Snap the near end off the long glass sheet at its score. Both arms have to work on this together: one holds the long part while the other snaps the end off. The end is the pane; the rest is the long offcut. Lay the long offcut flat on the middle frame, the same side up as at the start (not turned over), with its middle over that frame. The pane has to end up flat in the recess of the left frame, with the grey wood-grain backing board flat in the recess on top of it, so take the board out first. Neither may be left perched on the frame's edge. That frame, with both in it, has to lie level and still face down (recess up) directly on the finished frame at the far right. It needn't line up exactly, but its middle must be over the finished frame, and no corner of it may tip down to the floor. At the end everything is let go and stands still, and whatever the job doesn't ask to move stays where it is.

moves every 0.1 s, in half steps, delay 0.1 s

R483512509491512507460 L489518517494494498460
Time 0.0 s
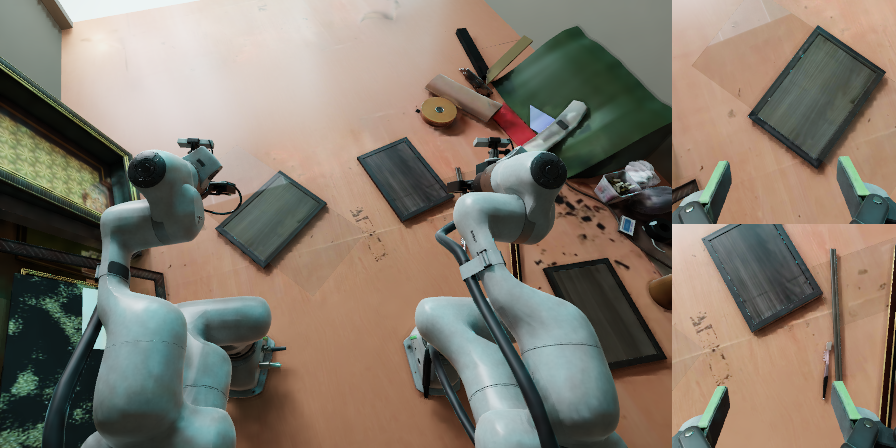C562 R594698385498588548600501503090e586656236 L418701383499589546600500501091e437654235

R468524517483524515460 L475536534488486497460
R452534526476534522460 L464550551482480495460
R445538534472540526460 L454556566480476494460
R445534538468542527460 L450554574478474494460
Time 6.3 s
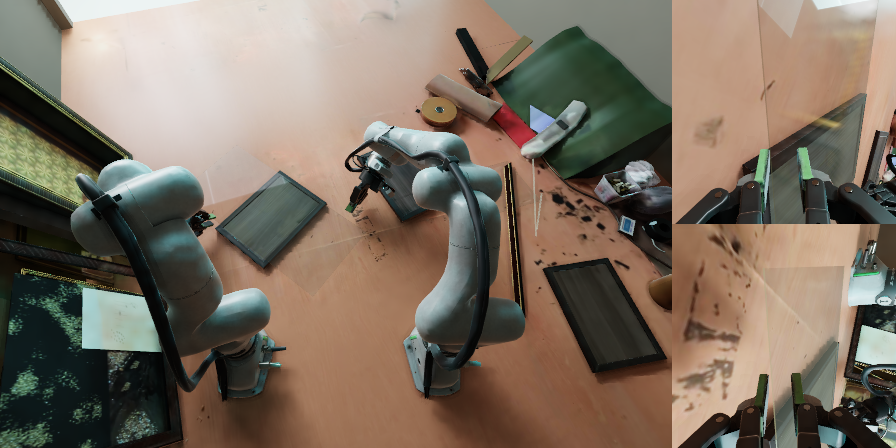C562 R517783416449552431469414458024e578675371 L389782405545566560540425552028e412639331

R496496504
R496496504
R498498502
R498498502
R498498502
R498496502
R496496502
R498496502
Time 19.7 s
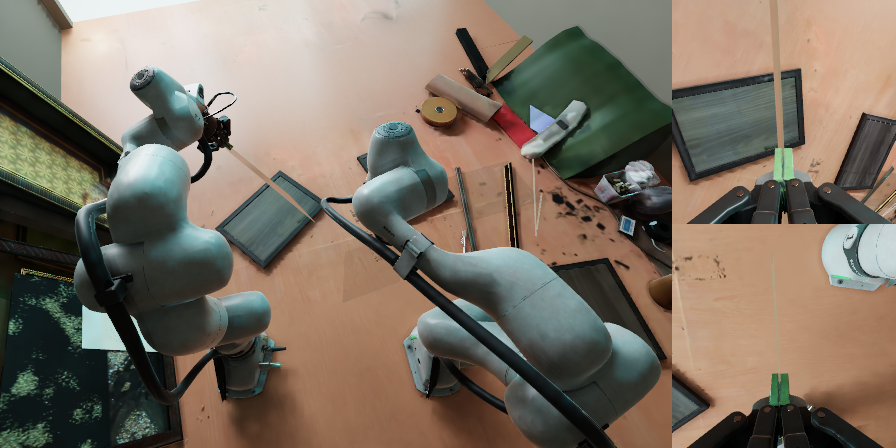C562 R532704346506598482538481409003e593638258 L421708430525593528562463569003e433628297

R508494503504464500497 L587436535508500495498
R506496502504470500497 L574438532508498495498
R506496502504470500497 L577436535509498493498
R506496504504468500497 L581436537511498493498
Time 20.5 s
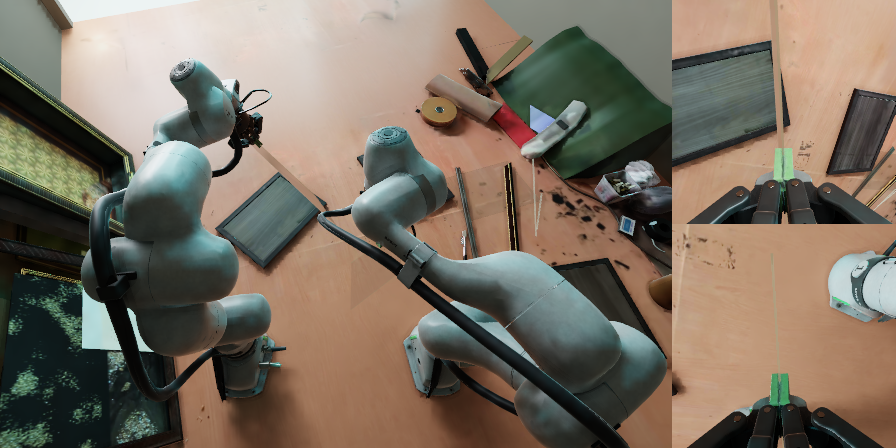C562 R533703345510598486562483424003e596639258 L444706431527593524568464564003e435628297

R503498510506464501497 L592440552513498491498
R503498510506470502497 L576440551513496491498
R503498510506470502497 L580440553513496491498
R501498512506466502497 L586438553513496491498
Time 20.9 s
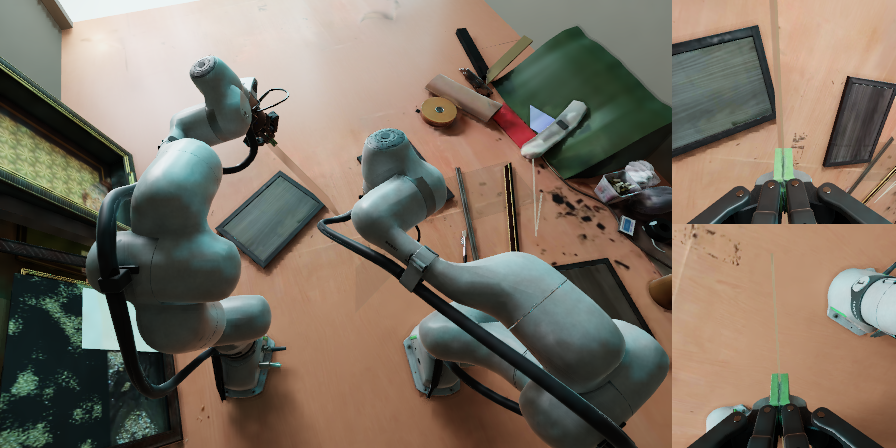C562 R533703344511599487572483433003e598639258 L456706432528593523570464561003e436628299

R501500514506464502497 L596438556513498491498
R499500514506470502497 L582438553513496491498
R499500516506468502497 L584440553513496491498
R499500516508466503497 L588440554511498491498
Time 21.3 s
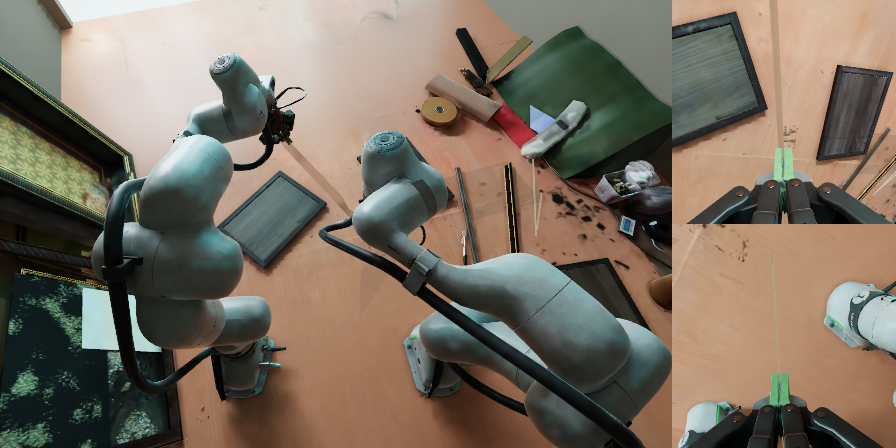C562 R534703344512599489581484444003e600639258 L467705434530593522572463558003e437628301

R499500516508464503497 L596440556511498491498
R499500516508470503497 L582440555511496491498
R499500514506480501497 L588440556513496491498
R501500516506486501497 L592438556513498491498
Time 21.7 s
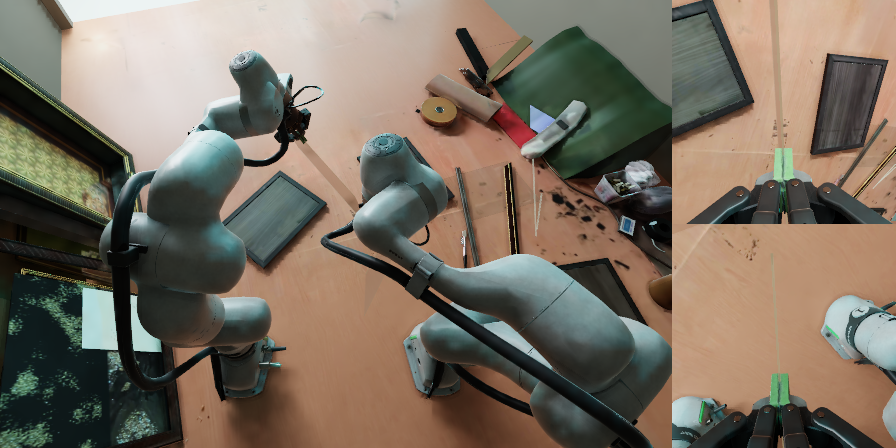C562 R534703344513599491588484455003e602639259 L479705436531593520575463555003e438628305

R499500516506490501497 L602438557513498491498
R499498516506492501497 L588438554511496489498
R499498516506494502497 L592438554511496489498
R499498516506494502497 L594440554511496489498
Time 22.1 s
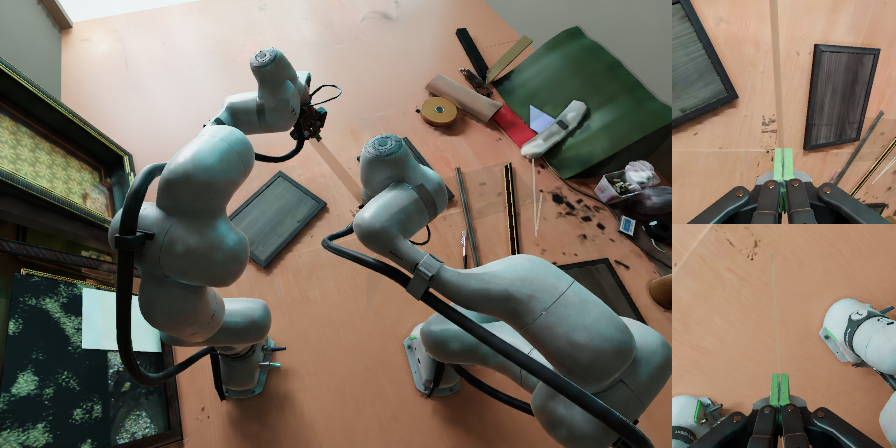C562 R534703344513599491589484458003e602639259 L491704437531593519577463552003e439629310

R499498516506494502497 L604438557511498489498
R499498516506494501497 L590440554511496489498
R497500516506494501497 L596438554511498487498
R497500516506494501497 L598440554511498487498
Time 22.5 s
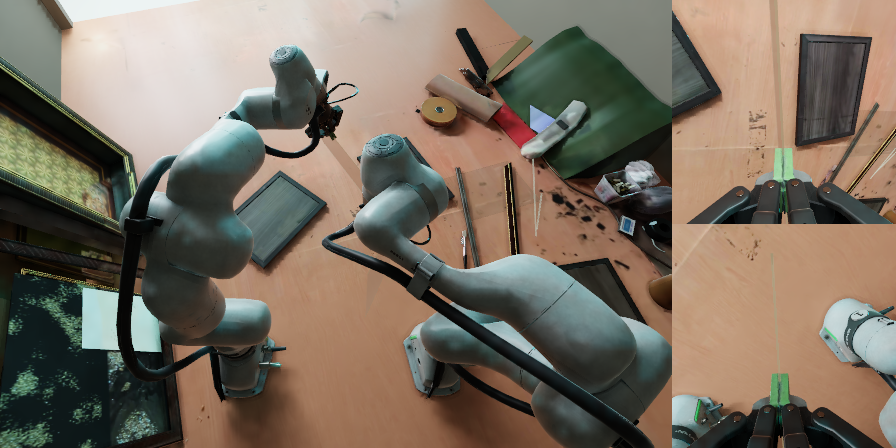C562 R534703344513599491589485458003e602639259 L502704439532593518579463549003e440630315

R497500516506494501497 L608438555511498487498
R497500516506494501497 L594438554509496487498
R497500516506494501497 L598440556509496487498
R497500512506496501497 L601444559509496487498
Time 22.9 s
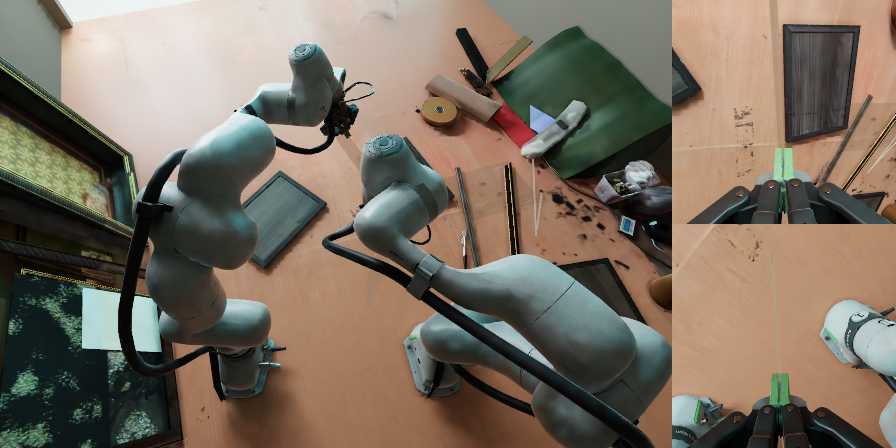C562 R534703344513599492590485458003e602639259 L513704441533593518581463545003e442632321

R499500508 L609446559509496487498
L596446554509496487498
L597450558509494485498
L599456566509494483498
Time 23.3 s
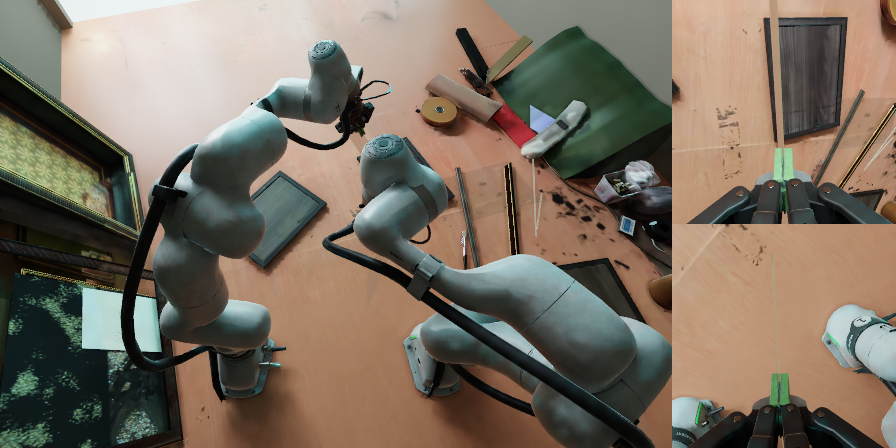C562 R533703346513599494590486459003e602639259 L526704444534593517583462542003e445636328

L604458571510492481498
L595458568510492481498
L589460566510492481498
L577458565510490481498
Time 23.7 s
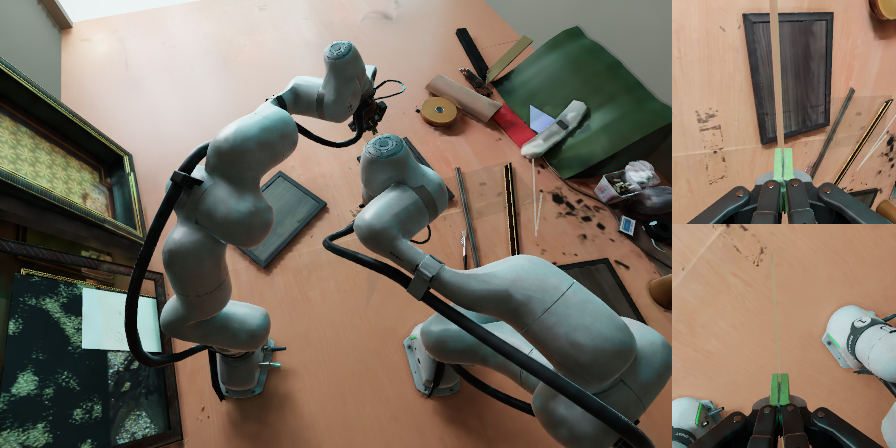C562 R534703346513599494590486459003e602639259 L535707447536592517582460541003e448640335

L569456562511490483498
L563452557511490483498
L558450553509490483498
L552448549509490483498
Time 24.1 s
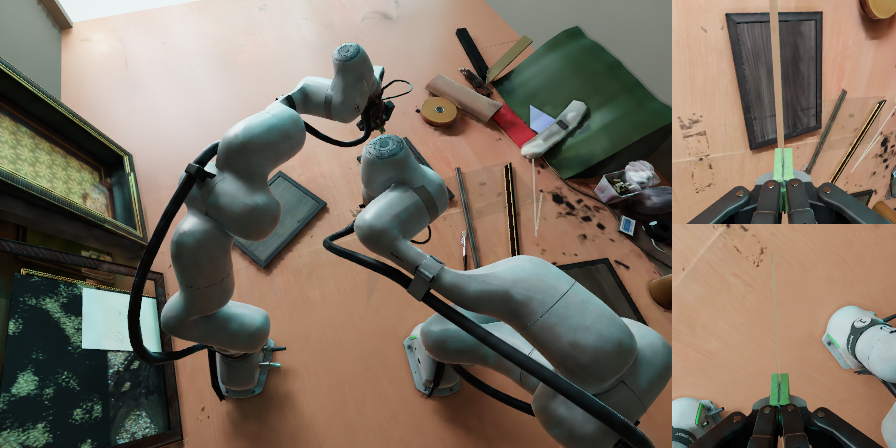C562 R534703346513599495590486459003e602640258 L542709451538591518582458540003e450643340

L548448546509488485498
L546448546509488485498
L546448544509488485498
L544448544509490485498
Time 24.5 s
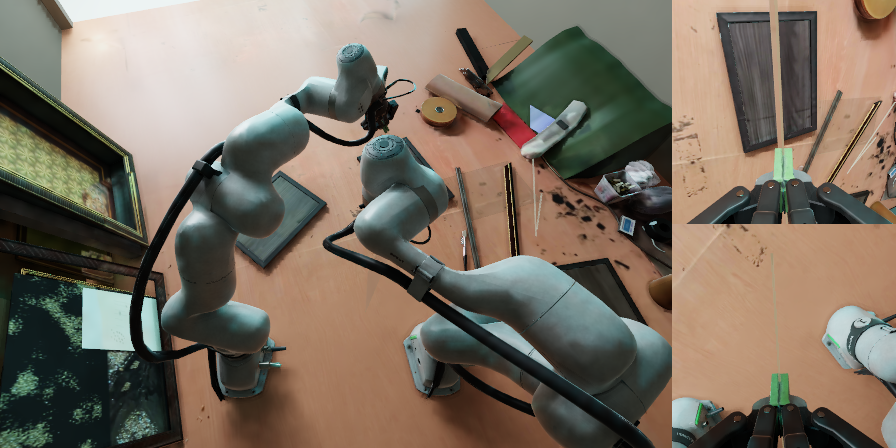C562 R534703346513599495590486459003e602640258 L545710453539590518581457540003e451646342

L541448542509490485498
L535446539509490485498
L531444537509488487498
L527442534509488487498
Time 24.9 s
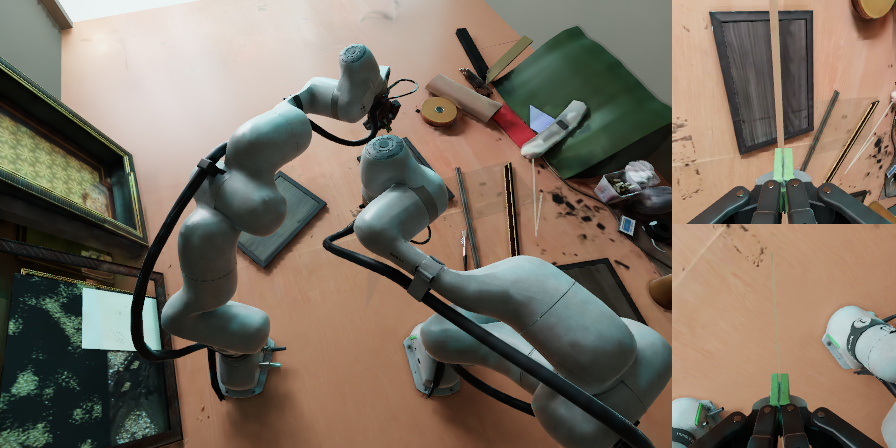C562 R534703346513599495590486459003e602640258 L547711454540590518581456540003e452647344

L527440532509488487498
L525442532509490487498
L525442532509490487498
L525442532509490487498
L525442532509490487498
R504500502498490498497 L522470528509490485498
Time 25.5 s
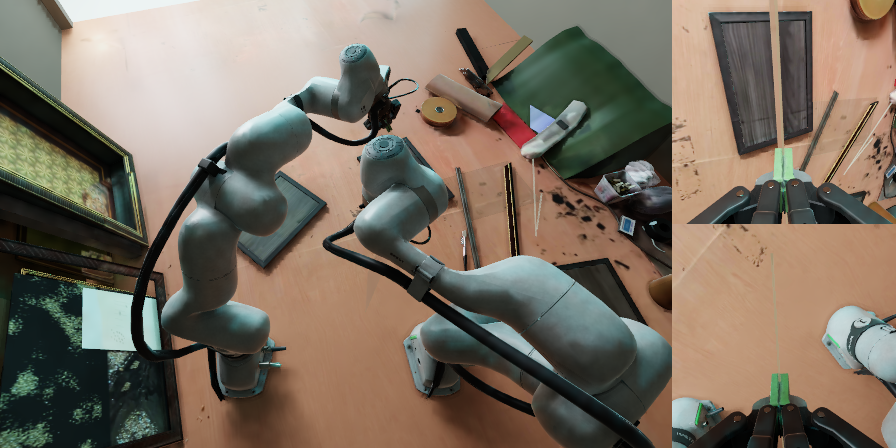C562 R534703346513599495590486459003e602640258 L547710455540590519580456540003e452647344

R510500505498478498497 L514502521509490485498
R514500505498470496497 L503542510507494487498
R514500505498466496497 L494570498505496488498
R514500503498466496497 L479580486505498486498
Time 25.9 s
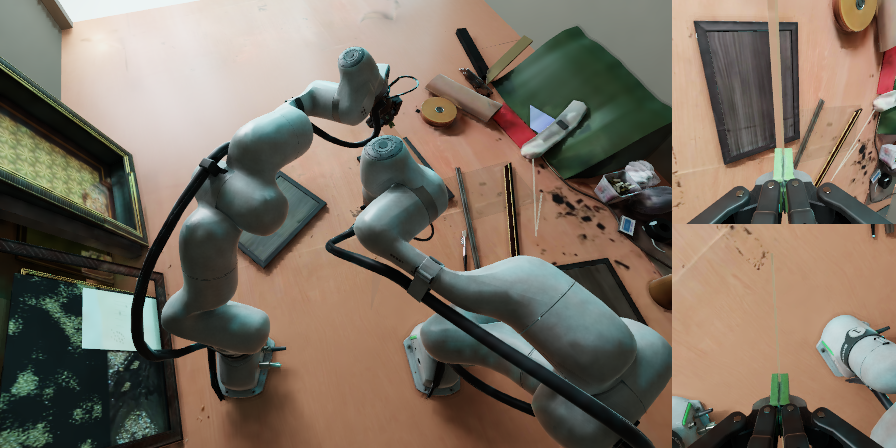C562 R535703347515599496594485469003e603640258 L549711458544587524577450540003e452648345

R514500501498464498497 L468580479507498483498
R514500501498464498497 L452570472510498479498
R516500501498466498497 L439564461514500477498
R512500499498474500497 L442552455509500483498
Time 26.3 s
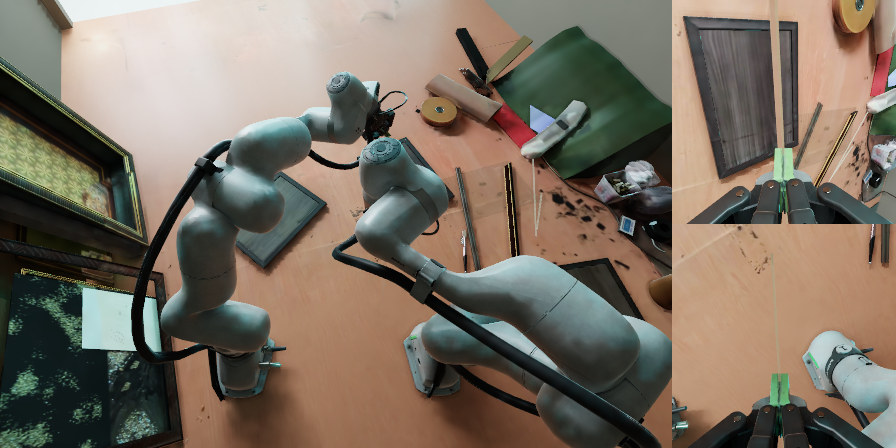C562 R537703348518598499597482485003e604640259 L548723459552581528571441539003e450647345

R512500499498474500497 L440560449509500487498
R512500501498472500497 L442568447509500487498
R510500501500476500497 L452560452507500491498
R512500501500474500497 L458576454507500493498
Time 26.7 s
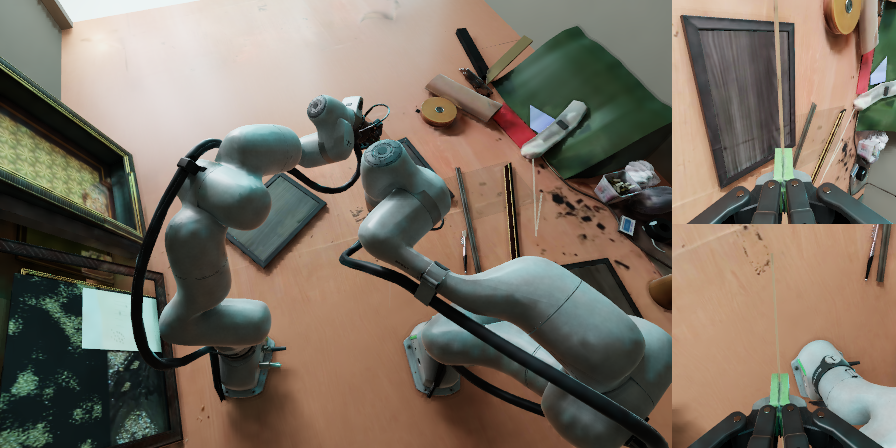C562 R539703348519598501598481499003e606640259 L541731456560573532564432535002e444646345

R512500501500472498497 L465590461507500493498
R510500501500476500497 L477582468504500494498
R510500501500476500497 L482594470502502496498
R512502503498472500497 L488598475502502496498
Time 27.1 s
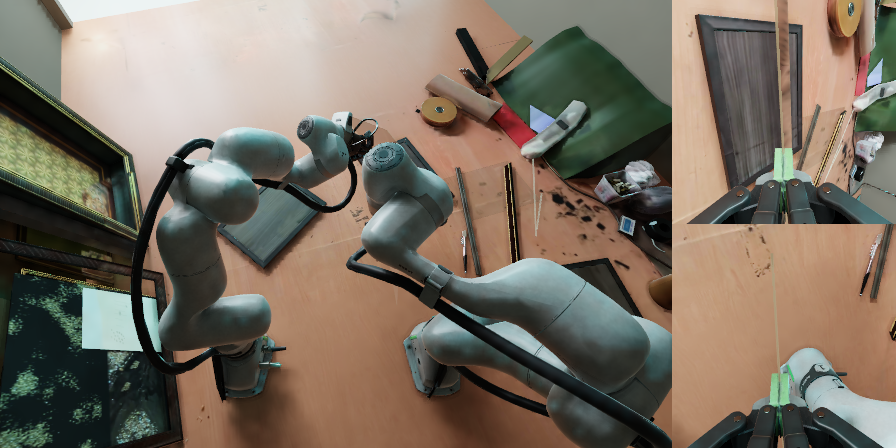C562 R541702349521598504597479512003e609641259 L536741453563569536560427533003e437649349

R510502503498476500497 L492582475
R512502503500474498497 L496592476
R512500503500470498497 L500598478498502498497
R510500501500476500497 L502578478
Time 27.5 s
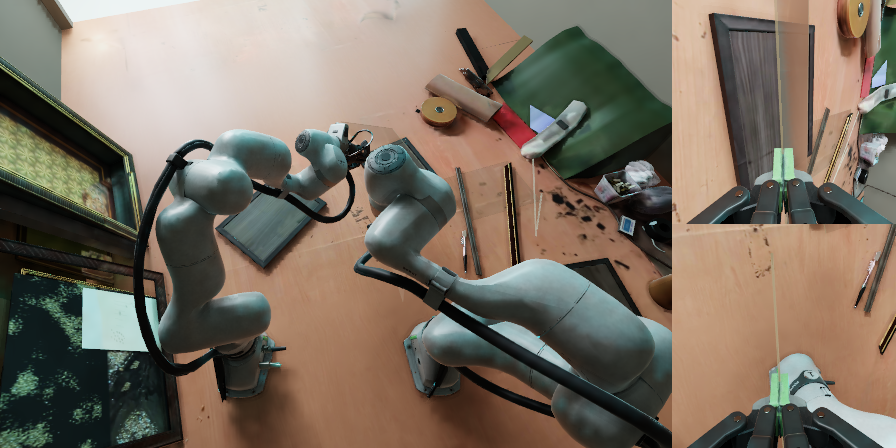C562 R542703349522597506595478522003e610642259 L535751453564567537559426532004e434654355

R510500501500476500497 L504584478
R512500503500472500497 L505588482
R510502503500476500497 L507568485
R510502503500474500497 L511570487
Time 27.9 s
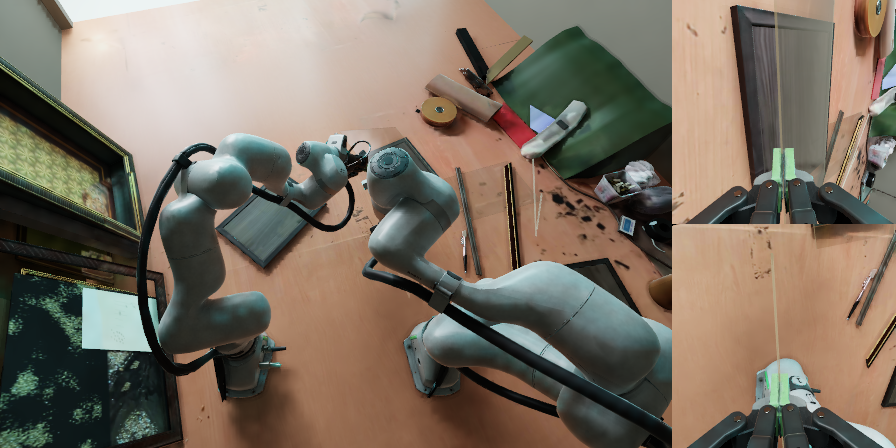C562 R544702350522597509591476534003e613643259 L535762452564568537559426533005e432662361

R512502503500470498497 L513570491
R508502501500476500497 L513570491500504500495
R504500500500486500497 L515568491
R502500498500492502497 L517566491498504502495
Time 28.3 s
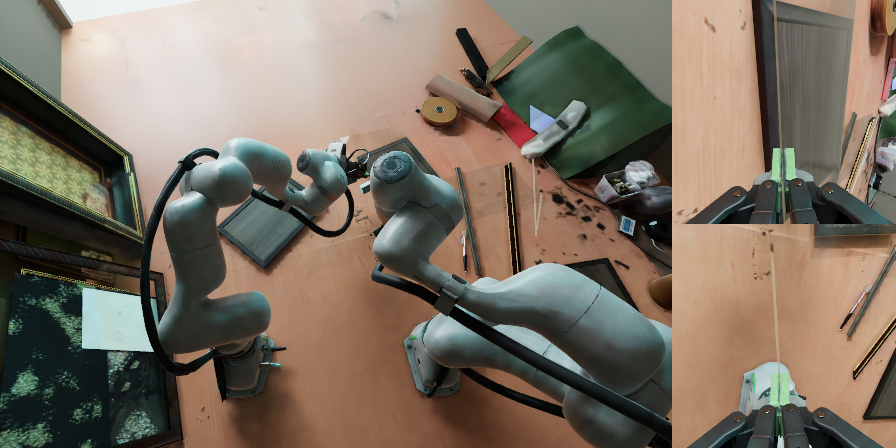C562 R545703350522597511586475544003e615644259 L535772452564568536559426533006e431669366

L515566493
L515566493498502506495
L513568493498502506495
L513554493500502504526
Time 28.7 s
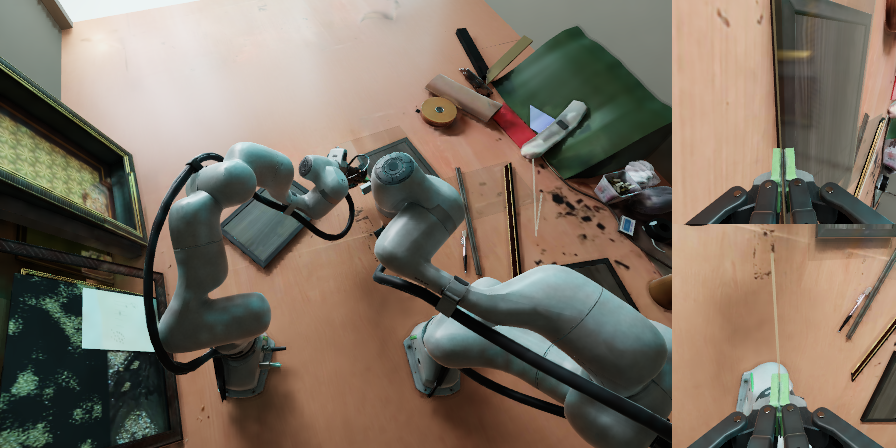C562 R546703350522597512585475546003e616644259 L536780452564568535560427534006e432675369

L512538495500502504527
L512526495500502502525
L510518495502502502515
L509522493500504504506
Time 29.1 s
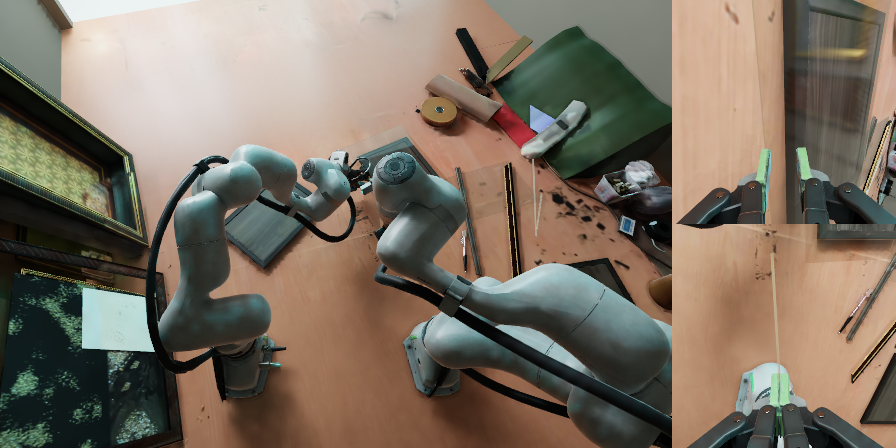C562 R546703350521597512585476547003e617644259 L537784453564569535559427534030e434679371

L509528489
L496526482
L484524473
L473520466
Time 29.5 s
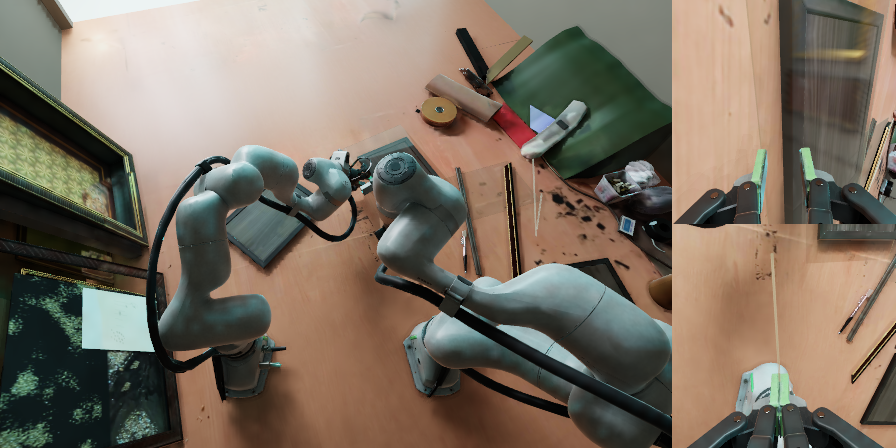C562 R545703350521597512585476547003e617644260 L538785454563568536559427534033e434679371

L461518461
L456490450
L453462444
L462462445500506504500
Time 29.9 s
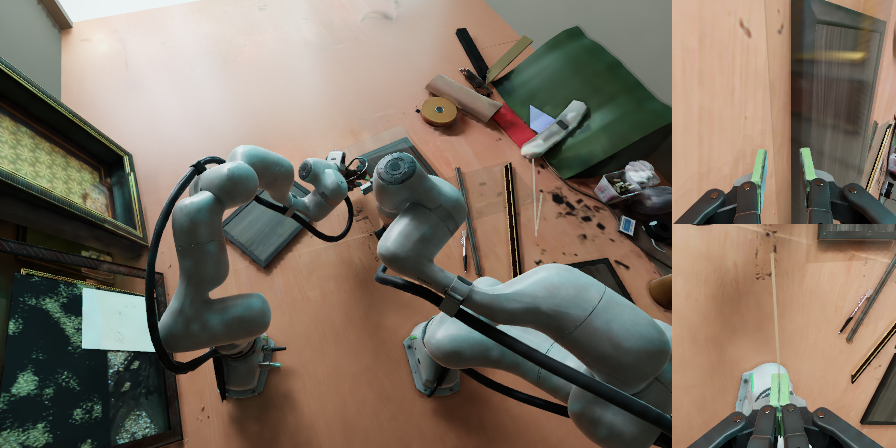C562 R545703350521597512585476547003e617644260 L534784454563568536559427535033e431679371

L461446441499506506500
L459438438498506506500
L459434436497506508500
L463450439495504508500
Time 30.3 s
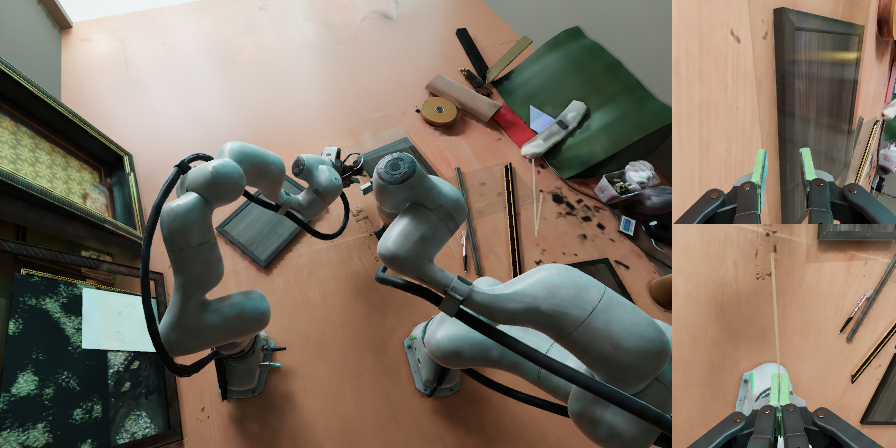C562 R545703350521597512585476547003e617644260 L530775452564567538558425532033e425673368

L465460437491504507500
L469470437489506507500
L471476439490506505500
L473480442490504505500
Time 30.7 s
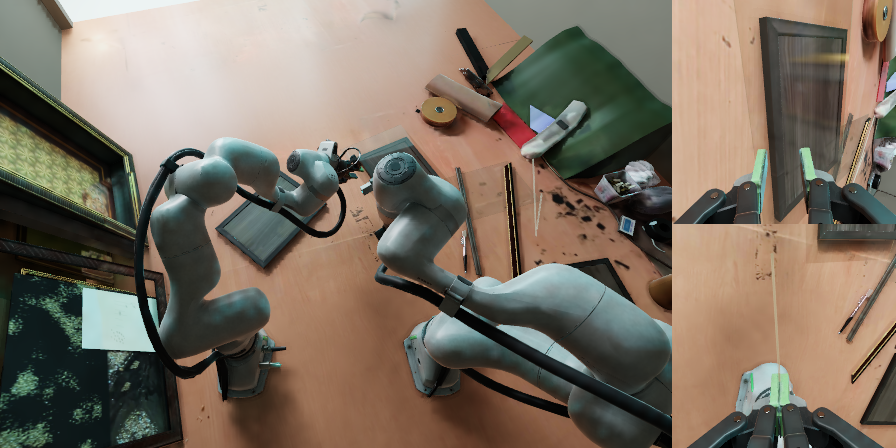C562 R545703350521597512585476547003e617644260 L527766451564567539559425531033e423665363

L475486444490504505500
L478492446490504505500
L480494446490504505500
L480494448490504505500
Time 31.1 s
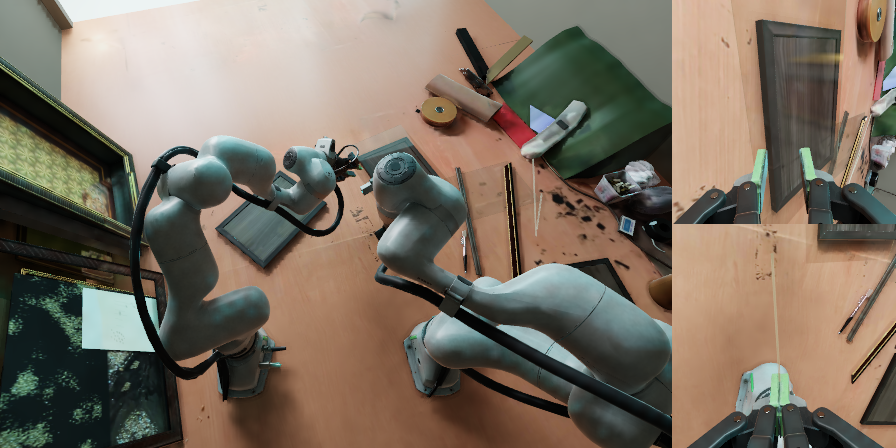C562 R545703350521597512585476547003e617644260 L525761449564567539559425531033e422661360

L482496448490504505500
L482496450490504505500
L484502452490504505500
L486508453490504505500
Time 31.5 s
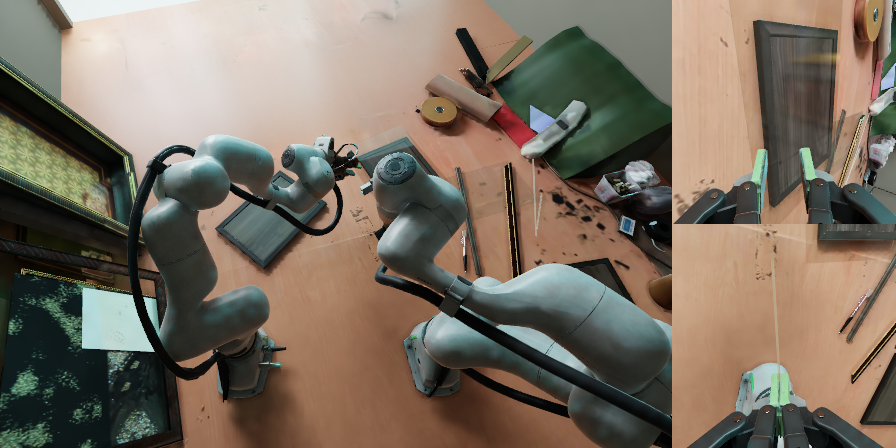C562 R545703350521597512585476547003e617644260 L524759449564567539559426531033e421659358

L486512455490504505500
L488514455490504505500
L488514455490504503500
L488514457490504503500
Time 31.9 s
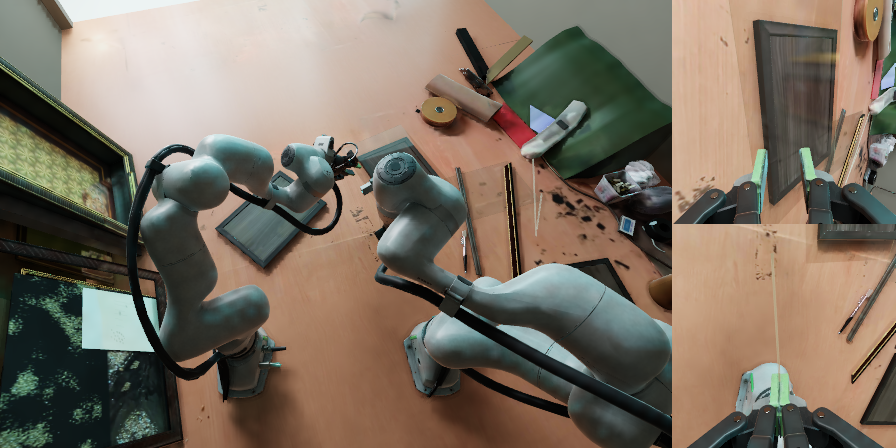C562 R545703350521597512585476547003e617644260 L524758448563567539559426531033e421658357

L488514457490504503500
L490516457492504505500
L490516457492504505500
L492516457492504505500
L491514459492504505500
L491514459492504505500
L491514459492504505500
L491514459492504505500
L491514459492504505500
